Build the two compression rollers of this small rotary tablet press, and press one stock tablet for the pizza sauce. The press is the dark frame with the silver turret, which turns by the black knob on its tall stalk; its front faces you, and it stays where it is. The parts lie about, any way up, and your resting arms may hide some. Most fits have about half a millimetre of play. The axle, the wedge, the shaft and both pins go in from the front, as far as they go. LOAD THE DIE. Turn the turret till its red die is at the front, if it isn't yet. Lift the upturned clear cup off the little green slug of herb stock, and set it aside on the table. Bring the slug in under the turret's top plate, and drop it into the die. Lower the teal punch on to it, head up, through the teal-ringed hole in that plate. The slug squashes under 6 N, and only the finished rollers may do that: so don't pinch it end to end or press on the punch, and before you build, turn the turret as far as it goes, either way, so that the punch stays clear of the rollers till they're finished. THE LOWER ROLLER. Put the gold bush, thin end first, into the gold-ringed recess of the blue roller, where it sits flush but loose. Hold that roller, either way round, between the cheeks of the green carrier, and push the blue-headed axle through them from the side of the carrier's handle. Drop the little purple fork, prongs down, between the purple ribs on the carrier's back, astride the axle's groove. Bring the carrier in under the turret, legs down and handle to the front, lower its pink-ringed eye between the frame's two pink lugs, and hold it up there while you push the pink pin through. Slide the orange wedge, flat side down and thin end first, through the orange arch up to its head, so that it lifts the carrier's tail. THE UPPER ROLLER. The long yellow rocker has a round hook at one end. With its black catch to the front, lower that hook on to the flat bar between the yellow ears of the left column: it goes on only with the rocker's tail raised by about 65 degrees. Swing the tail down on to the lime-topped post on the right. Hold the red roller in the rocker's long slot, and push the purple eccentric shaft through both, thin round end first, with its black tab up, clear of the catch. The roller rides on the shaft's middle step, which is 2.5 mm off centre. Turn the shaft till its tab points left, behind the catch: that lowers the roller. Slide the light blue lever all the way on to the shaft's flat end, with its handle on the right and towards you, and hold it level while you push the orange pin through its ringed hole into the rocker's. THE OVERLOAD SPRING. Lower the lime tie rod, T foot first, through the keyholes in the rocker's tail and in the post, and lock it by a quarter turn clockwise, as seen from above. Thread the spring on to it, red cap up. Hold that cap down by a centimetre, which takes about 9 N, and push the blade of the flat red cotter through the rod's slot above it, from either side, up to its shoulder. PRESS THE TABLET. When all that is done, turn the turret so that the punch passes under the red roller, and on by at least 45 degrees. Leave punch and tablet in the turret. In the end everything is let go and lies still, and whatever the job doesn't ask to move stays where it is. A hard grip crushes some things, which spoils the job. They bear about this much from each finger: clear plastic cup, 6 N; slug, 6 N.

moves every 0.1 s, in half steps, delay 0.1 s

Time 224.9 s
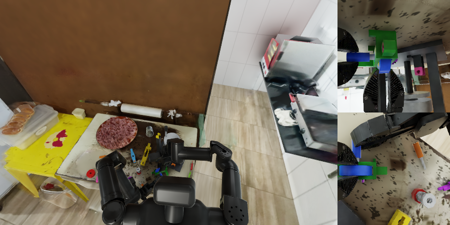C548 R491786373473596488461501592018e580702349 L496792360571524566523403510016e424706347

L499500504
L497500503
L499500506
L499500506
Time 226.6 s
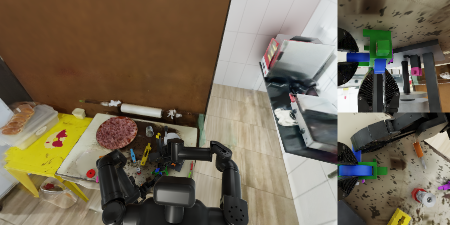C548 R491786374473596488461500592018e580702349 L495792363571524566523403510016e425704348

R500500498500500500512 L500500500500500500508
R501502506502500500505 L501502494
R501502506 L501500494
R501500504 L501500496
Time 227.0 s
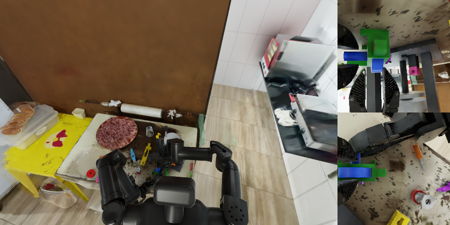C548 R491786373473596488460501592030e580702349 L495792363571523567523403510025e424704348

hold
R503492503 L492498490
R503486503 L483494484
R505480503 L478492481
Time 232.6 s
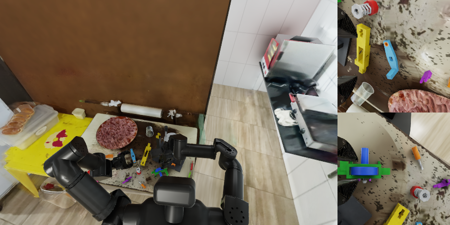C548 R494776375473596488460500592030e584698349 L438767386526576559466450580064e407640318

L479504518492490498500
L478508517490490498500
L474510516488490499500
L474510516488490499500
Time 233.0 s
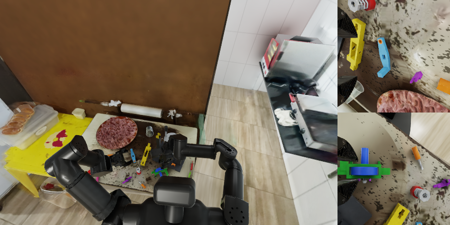C548 R494776375473596488460500592030e584698349 L434768389524580555459457581064e407640318

L476510515490490498500e495508505
L476512515490490498500e495510505
L476512515488490497500
L476512517488490499500
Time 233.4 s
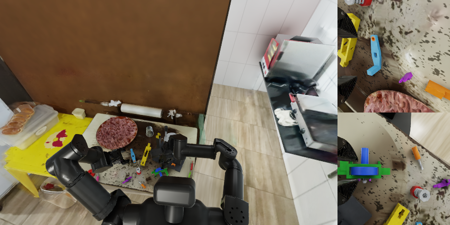C548 R494776375473596488460500592030e584698349 L429770392522584550453465581064e407642320

L476512515488490499500
L478512515490490498500
L476512515490490498500
L476514515488490497500
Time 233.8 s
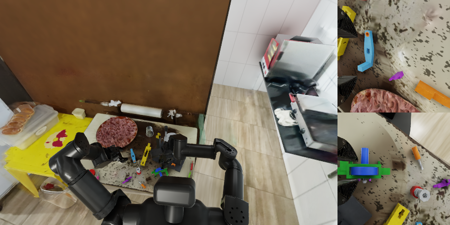C548 R494776375473596488460500592030e584698349 L425772395520588544446472580064e407643322

L476512515488490499500
L476512517488490499500
L476512515488490497500
L476512515488490497500
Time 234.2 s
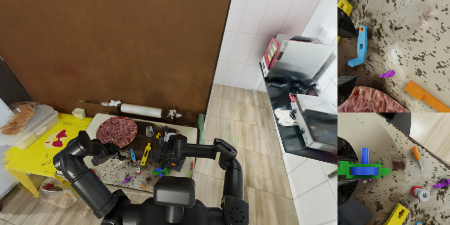C548 R494776375473596488460500592030e584698349 L420774398519591538440480578064e409646326

L476512513490490500500
L478512513490490500500
L481512512490492498500
L483510512492494498500
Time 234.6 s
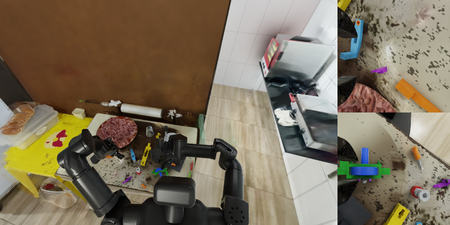C548 R494776375473596488460500592030e584698349 L416776400518593532434487574064e410648329

L483508510492494500500
L488506507494494501500
L490506508496494501500
L489508504494496499500
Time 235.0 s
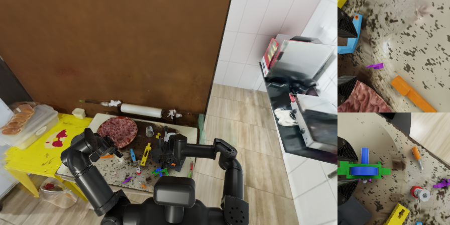C548 R494776375473596488460500592030e584698349 L413777402517594528431491572064e411651332

L488508506494496499500e497514505
L488506506496496499500
L493506504496496499500
L493506504496496499500
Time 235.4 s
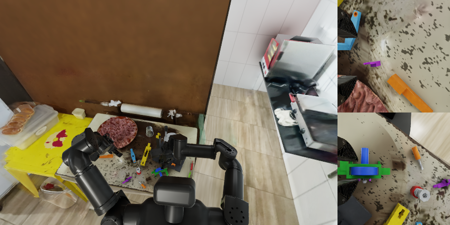C548 R494776375473596488460500592030e584698349 L411778404517595525429494570064e411653333

L493506504496496499500
L493504503
L493504503496498501500
L495504503
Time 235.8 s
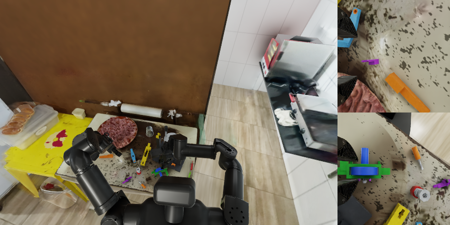C548 R494776375473596488460500592030e584698349 L410779404517596524428496569064e411654334

L495504503498498500500
L496504501
L494504501496496499500
Re496510499 L496506501
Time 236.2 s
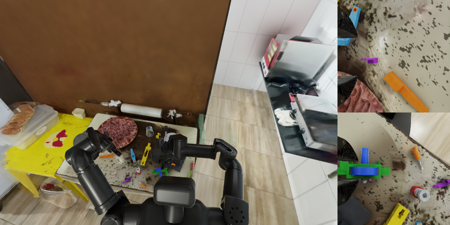C548 R494776375473596488460500592030e584698349 L409779405517596522427498568064e412655335

Re496510499 L495506503
L495504503498498500500
L495504503496496499500
L495504503
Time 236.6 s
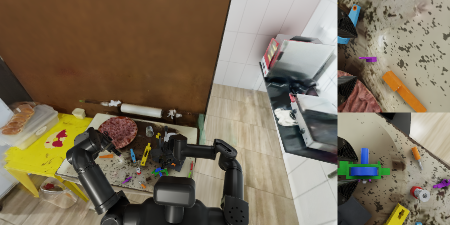C548 R494776375473596488460500592030e584699349 L408780405518596521425499567064e412656336

L496504501
L498502500
hold
hold
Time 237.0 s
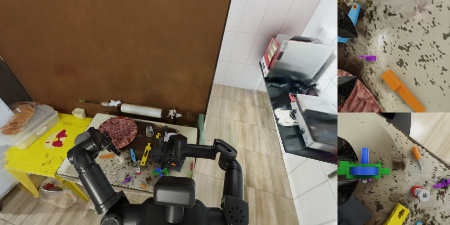C548 R494776375473596488460500592030e584699349 L408780406517596520425500566064e412657337

hold
L500506500498498500466
L500510500498498500466
L500512500500500502474
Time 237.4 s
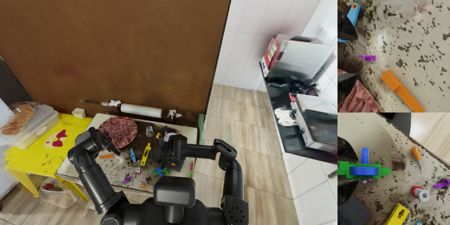C548 R494776375473596488460500592030e584699349 L408781406517596520424500566048e412657337

L500510500500500502491
L502508500
L502508500
L501508502
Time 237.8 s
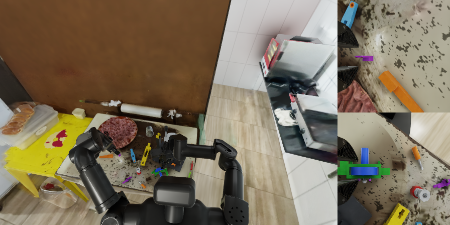C548 R494776375473596488460500592030e584699349 L408783406517597519424500565031e413658338

L501506502
L501506502
L501506502
L501506502
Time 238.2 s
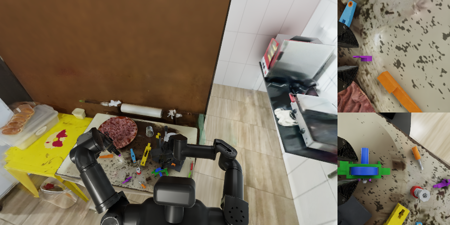C548 R494776375473596488460500592030e584699349 L408784406517597519424500565031e413659338

L501504502
L501504502
L501506502
L501506502
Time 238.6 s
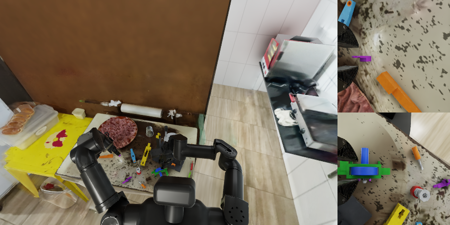C548 R494776375473596488460500592030e584699349 L408785406517597519424500565031e413660339

L502506500
L501504502
hold
hold
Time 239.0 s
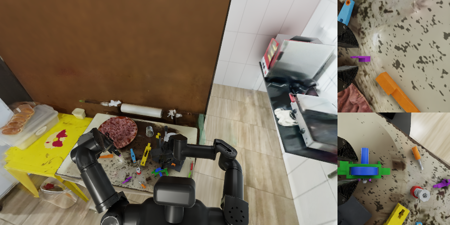C548 R494776375473596488460500592030e584699349 L408786406516597519424500565031e413661339

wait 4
L500506500
L500512500
L502514500
L501512502
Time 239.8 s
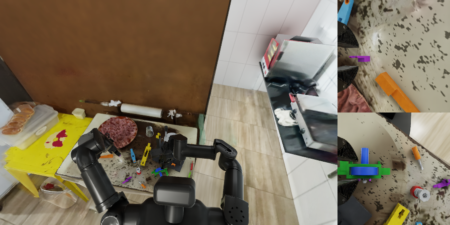C548 R494776375473596488460500592030e584699349 L408788406517597520424500566031e413662340

L500510502
L500508500
L500506500
L502506500
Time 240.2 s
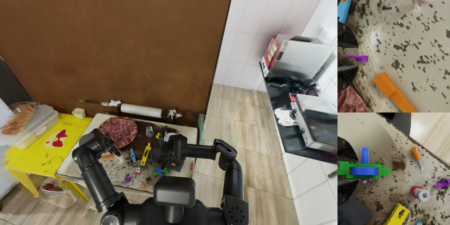C548 R494776375473596488460500592030e584699349 L408789406517597519424500565031e413663340

L502508500
L502508500
L500506500
L500504502
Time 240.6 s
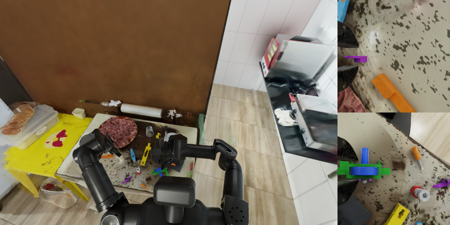C548 R494776375473596488460500592030e584699349 L409791406517597519424500565031e413664341

L500506502
L502506500
L502506500
L502506500
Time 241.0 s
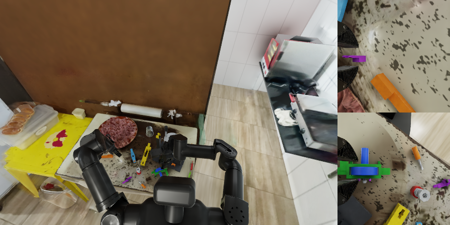C548 R494776375473596488460500592030e584699349 L409792407517597520424500565031e413665341

L500506500
L500506500
L501506502
L502502500
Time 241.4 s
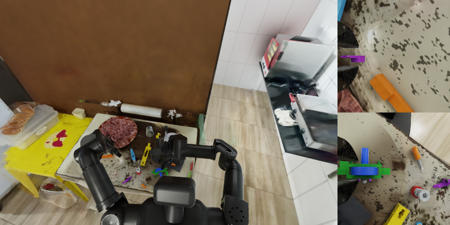C548 R494776375473596488460500592030e584699349 L409793407517597519424500565031e413666342

L500500500500500500469
L500500500500500500469
L500500500500500500479
hold
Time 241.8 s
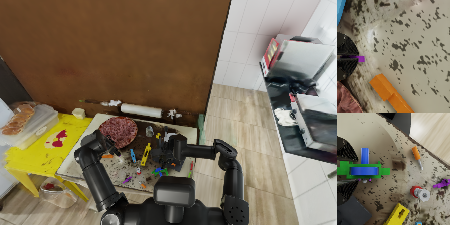C548 R494776375473596488460500592030e584699349 L409793407517597520424500565004e413666342

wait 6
L500488500
L500476500
L500468502
L500470500
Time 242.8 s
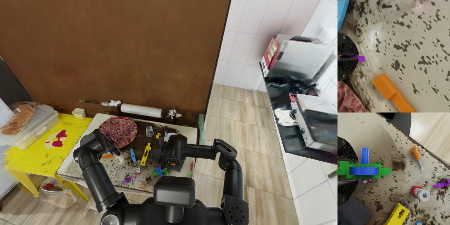C548 R494776375473596488460500592030e584699349 L409791407517597520424500565004e413664341

L498470500
L498470500
L498468500
L500472500
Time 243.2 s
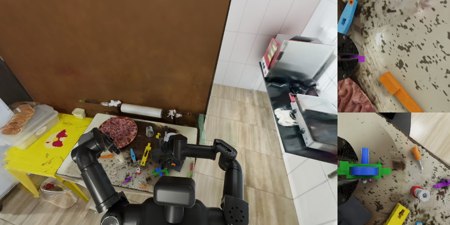C548 R494776375473596488460500592030e584699349 L409785407517597520424500565004e413661339

L500484500
L500494500
hold
hold
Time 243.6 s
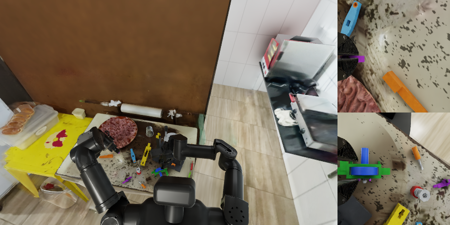C548 R494776375473596488460500592030e584699349 L409782407517597520424500565004e413658338

hold
L491498496502502500497e495496495
L472496487507504504497e482490481
L452494475515508507497e463482463
L452492460519510506497e449476443
L471492446525514500497e441478429
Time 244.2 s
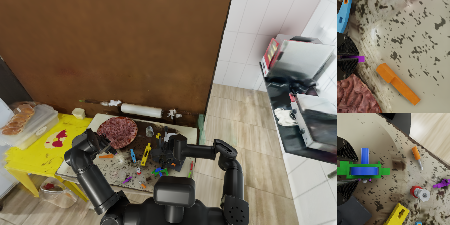C548 R494776375473596488460500592030e584699349 L403781404514596526428491569004e409656333

L511492437531516491497e433482415
L560488428536518479497e431494406
L621474429539518466497e434506403
L670452432541518454497e438520406
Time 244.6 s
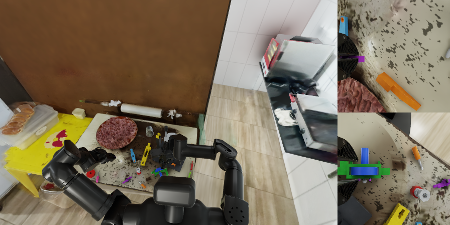C548 R494776375473596488460500592030e584699349 L408779392526585546436479574004e396654316

L704420436544516444497e447532412
L711388438543514438497e454540422
L698366441539512439497e463544436
L664364448531508444497e472542451
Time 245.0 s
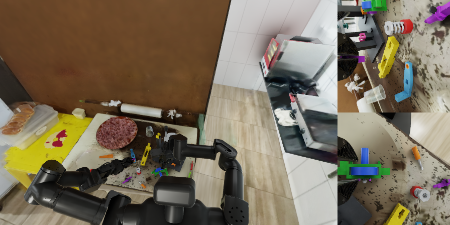C548 R494776375473596488460500592030e584699349 L448761379559551562438480576004e386660300

L619382458523506454497e481534467
L566426472515504473497e490520481
L525468489507500489497e496508491
L506492499
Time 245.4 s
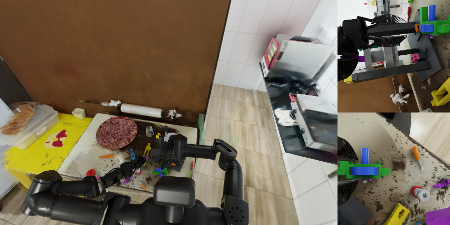C548 R494776375473596488460500592030e584699349 L469742371572524565436486576004e382666294

hold
hold
hold
hold
R494492501509500512511
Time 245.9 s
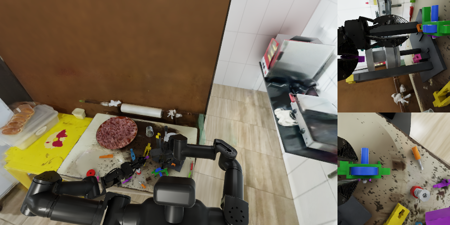C548 R494776375473596488460500592030e585699348 L469741371572524566436486575004e382666294

R489484502519500525511
R488480497522500530509
R487480493522500530500
R487480493522498530500
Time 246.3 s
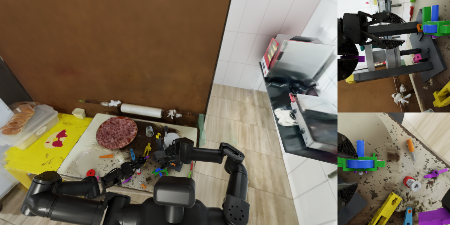C548 R492773376458591501463481591041e594703344 L470741371572524566436486575004e382666294

R489480493524498530500
R489482495524498530500
R487482493522498530500
R489484493520500529500
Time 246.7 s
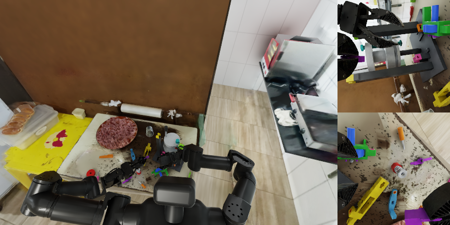C548 R489768376439577517469457585041e606709336 L470741371572523566436486575004e382666294

R489484493522500530500
R491484494522500530500
R492486490520498529500
R492488492520498529500
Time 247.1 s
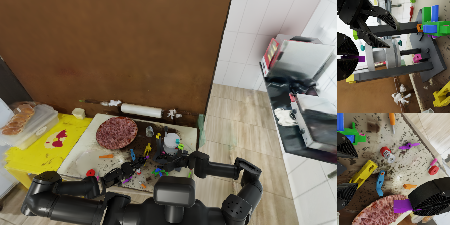C548 R487763376424558528480437575041e614715327 L470741371572523566436486575004e382666294

R491488494520500527500e518534459
R493490494520500527500e513534462
R491486496522500530500
R492490498522500530500
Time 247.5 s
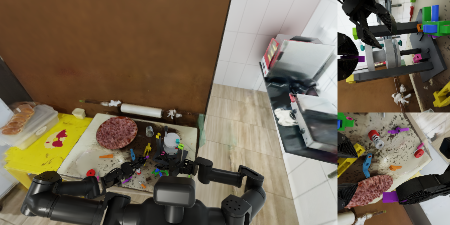C548 R484758376413534536495422563041e618720320 L470741371572523566436486575004e382666294

R491492496520500529500
R491492496520500527500
R489488495522498528500
R489488495520498529500
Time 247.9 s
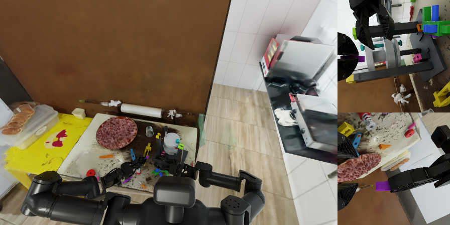C548 R483754376409508540513413548041e617725317 L470741371572523566436486575004e382666294

R488488497520500529500
R487488495522500528500
R487488495522498528500
R488488497522498530500
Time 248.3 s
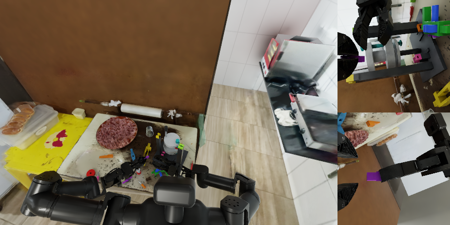C548 R481749375410481538532411533041e611731317 L470741371572523566436486575004e382666294

R488488499522500530500
R490498500511500515500
R494504501
hold
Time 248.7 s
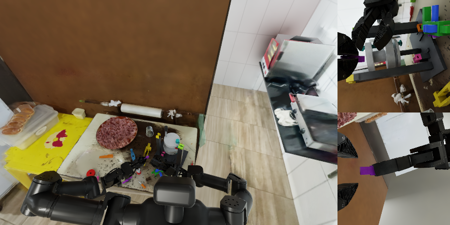C548 R479747375414463535546414522041e603736319 L470741371572523566436486575004e382666294

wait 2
R487492505500498498492
R475486511502500499492
R477484509504500499494
R482490508
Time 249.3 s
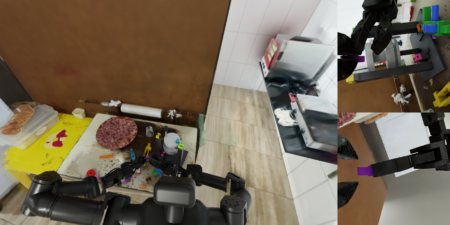C548 R476746376413464534545413522036e602736320 L470741371572523566436486575004e382666294

R485492511
R484490509
R490494506
R490494506
